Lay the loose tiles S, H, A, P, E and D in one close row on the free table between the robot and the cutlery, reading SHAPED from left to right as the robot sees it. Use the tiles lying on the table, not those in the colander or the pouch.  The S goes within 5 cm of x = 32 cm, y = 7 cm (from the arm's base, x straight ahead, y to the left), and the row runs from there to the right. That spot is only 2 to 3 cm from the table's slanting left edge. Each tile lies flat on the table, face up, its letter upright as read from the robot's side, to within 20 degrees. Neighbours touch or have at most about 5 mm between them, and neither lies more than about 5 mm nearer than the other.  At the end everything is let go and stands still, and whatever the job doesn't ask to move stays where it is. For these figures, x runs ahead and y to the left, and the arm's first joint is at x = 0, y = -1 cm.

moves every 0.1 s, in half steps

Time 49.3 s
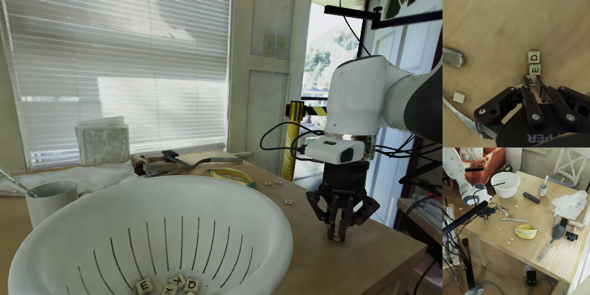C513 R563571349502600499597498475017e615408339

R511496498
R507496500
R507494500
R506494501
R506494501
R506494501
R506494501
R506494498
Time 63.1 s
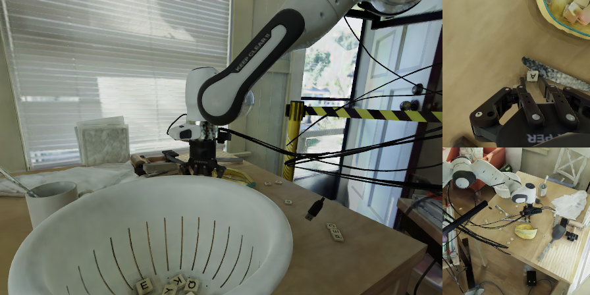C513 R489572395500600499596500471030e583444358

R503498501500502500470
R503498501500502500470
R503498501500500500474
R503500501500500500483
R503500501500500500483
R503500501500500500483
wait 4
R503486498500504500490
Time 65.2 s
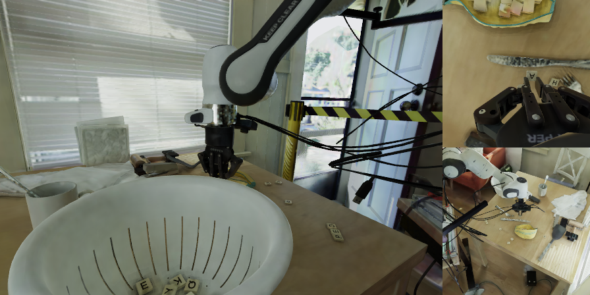C513 R502561385500600499580499440017e592427350

R582482446500522500490
R582480443500522500490
R586478441500524500490
R592478437500528500490
R579478445500522500490
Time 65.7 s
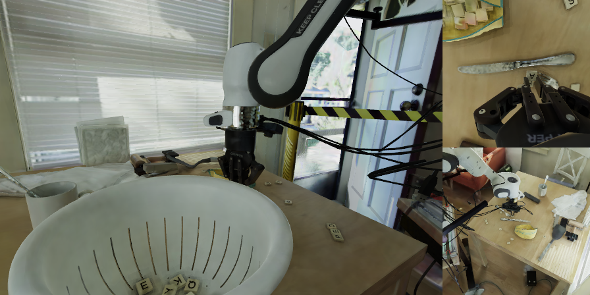C513 R515561376501600499570499428017e598420346

R581478444501524502490
R582478443501526502490
R590478436501528502490
R576478445500522500490
R578478444500522500490
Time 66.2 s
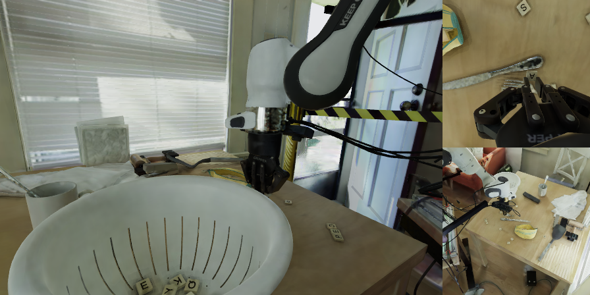C513 R527561366501600499557499418017e605414341

R581478444501526502490
R587480440501528502490
R569480452499522503490
R571480451499524503490
R574484448499532503490
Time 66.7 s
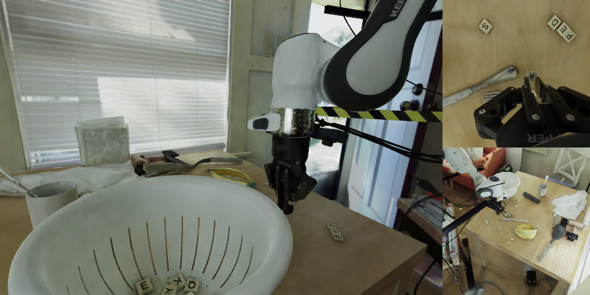C513 R538561358501600499545499411017e611410338

R565484454501528502490
R566490451501532502490
R564494452501538502490
R562500456501542502490
R560504460501546502490
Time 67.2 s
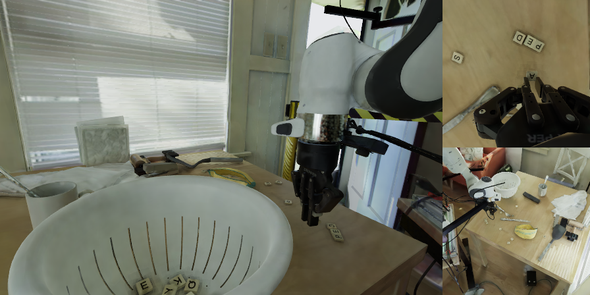C513 R549563350501600500519499402017e616407335

R550508466501546502490
R541508472501546502490
R531508478499546503490
R523510481499548503490
R518510484498542501490
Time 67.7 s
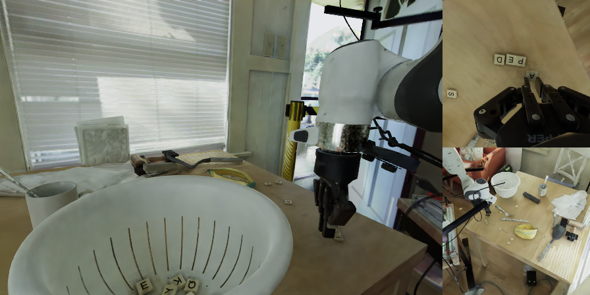C513 R556566346500600500492500400017e617407334

R515512486500536500490
R511514488500524500490
R510516489500512500490
R511516491
R510514489
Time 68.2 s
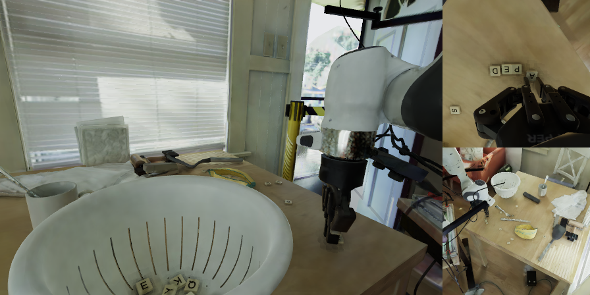C513 R558569345500600500476499403017e615408333

R509512487
R508510486
R505508485
R505506485
R504504488
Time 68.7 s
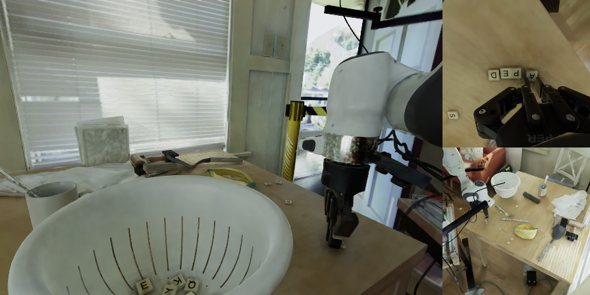C513 R559571344500600500475500403017e613409333

R504502488
R502502489
R502500489
R502500489
R504500491
R504498491
R502498492
R501498490
R501498490
R501498490
R501498490
R501498490
R502498492
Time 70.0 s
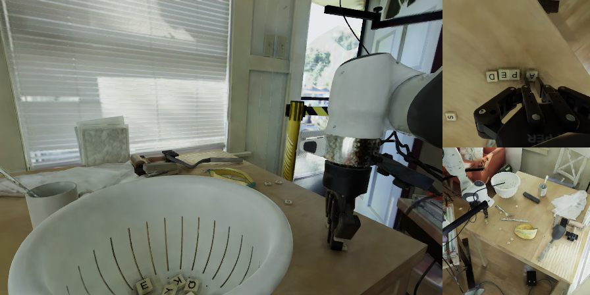C513 R559572343500600500476500403017e612409333

R501498494
hold
hold
hold
R502498499500500500514
R502498499500500500513
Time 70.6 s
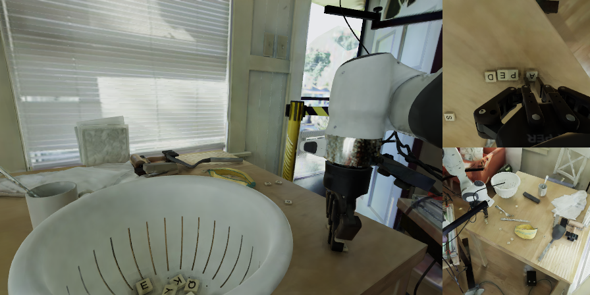C513 R559572343500600499476499403021e612409333

R502498499500500500513
R502498499500500500505
hold
hold
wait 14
R498486501500496500500
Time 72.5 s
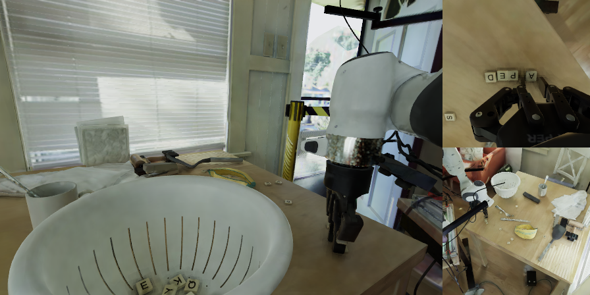C513 R559571343500600500476499403030e613408333

R498474501500494500500
R488450507500482500500
R478430514501470497500
R456430528501466497500
R435438539501468497500
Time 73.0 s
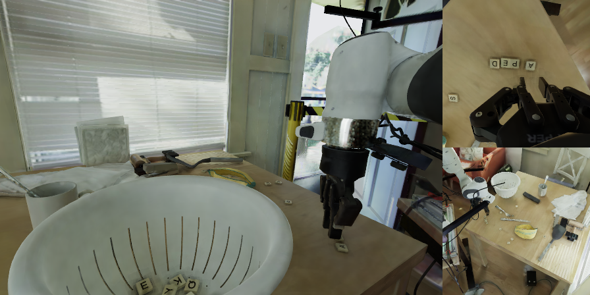C513 R555563344499600499486499401030e620405333

R421452548501470497500
R440474540501476497500
R436492545502476496500
R431504551501476494500
R415510556501474494500
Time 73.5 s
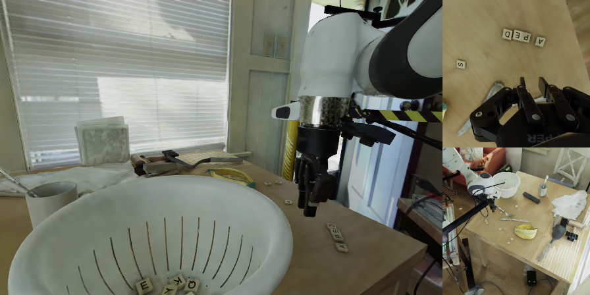C513 R544555350497600499500499400030e621405334

R427516549501480494500
R421522548500478493500
R417524548500476493500
R406524550500474493500
R425524538498480494500
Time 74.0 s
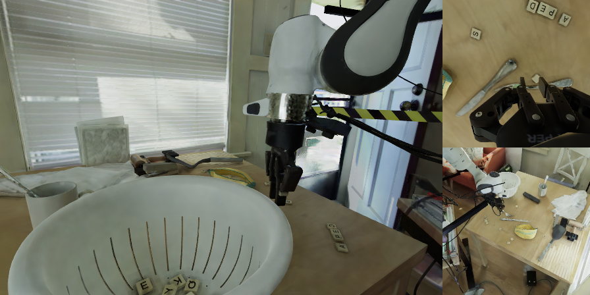C513 R531555358497600500513501401030e613409336

R423528539498476494500
R419530540498472494500
R428528536498474494500
R426532537498472494500
R426538537498468494500
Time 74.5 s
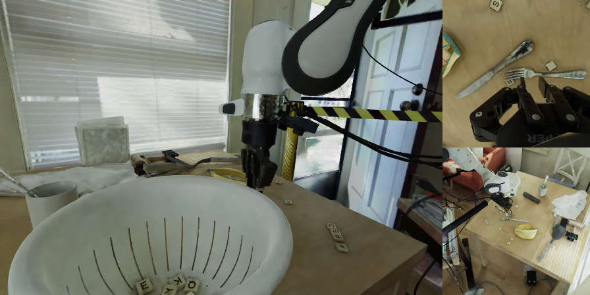C513 R519555364498600501527501404030e606413338

R443536529498474494500
R446542527498472494500
R451546527498468494500
R459542521498472494500
R465546522498472494500
